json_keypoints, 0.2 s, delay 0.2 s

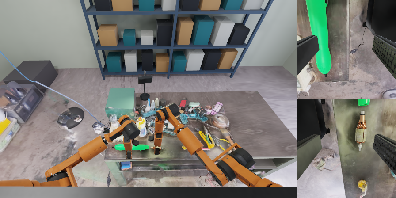R 440 -51 97, -1 1 -100, 100 -6 -1, 72. L 417 108 98, 0 1 -100, -100 -1 0, 73. Base. Camera 56 0 935, 69 0 -72, 0 -100 0
{"right": {"points": [440.9, -51.4, 216.6, 394.2, -47.9, 96.8, 486.5, -53.6, 96.3]}, "left": {"points": [416.6, 107.3, 217.6, 370.6, 107.6, 97.5, 463.2, 108.5, 97.7]}, "base": [0.0, 0.0, 0.000]}

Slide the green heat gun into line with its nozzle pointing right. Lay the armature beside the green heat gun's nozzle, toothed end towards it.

{"right": {"points": [440.9, -51.4, 216.5, 394.1, -47.8, 96.8, 486.4, -53.6, 96.3]}, "base": [19.9, 0.8, 0.000]}
